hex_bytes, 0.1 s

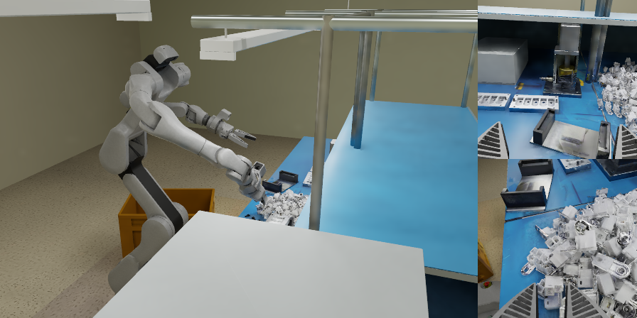R 92 775 1607, 27 70 66, 84 16 -52, 29. L 57 649 2027, 87 36 -33, -34 -2 -94, 119. Camera 848, 0 34 94, 100 0 0

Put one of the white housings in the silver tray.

805800820800800800BFA80080080080080080001E
